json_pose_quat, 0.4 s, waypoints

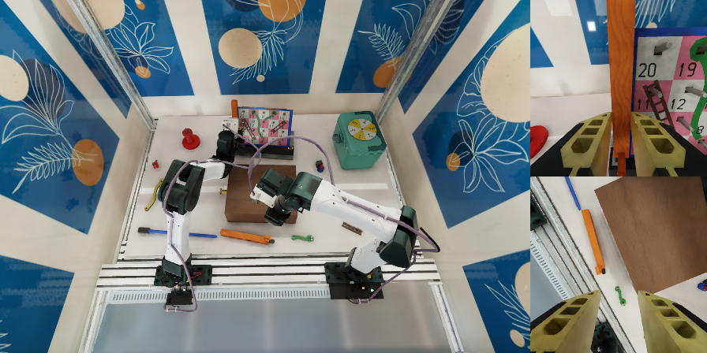R 167 -26 198, 17 24 -96, 90 -44 5, 45. L 571 129 139, 97 -11 -21, -11 -99 0, 22. Camera -146 7 973, 50 0 -87, -2 -100 -1
{"right": {"position": [0.167, -0.026, 0.198], "rotation": [0.058, -0.836, -0.528, -0.137], "gripper": 0.045}, "left": {"position": [0.571, 0.129, 0.139], "rotation": [0.035, 0.778, -0.041, 0.626], "gripper": 0.022}}

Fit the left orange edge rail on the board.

{"right": {"rotation": [0.058, -0.836, -0.527, -0.137], "gripper": 0.046}, "left": {"position": [0.568, 0.131, 0.134], "rotation": [0.033, 0.775, -0.038, 0.630], "gripper": 0.000}}
